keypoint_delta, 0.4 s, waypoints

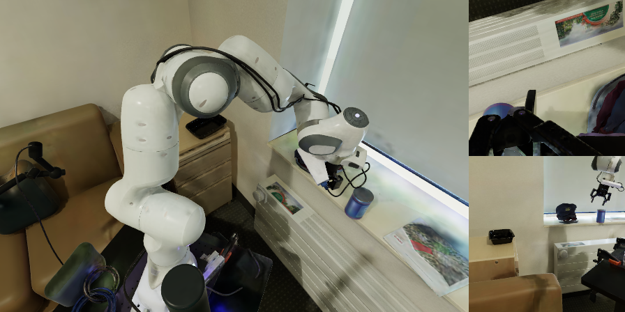R 317 724 636, 1 97 26, -33 -24 91, 88. Camera 938, 0 70 72, 100 0 0

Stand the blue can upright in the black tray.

R605501471573467466577520464
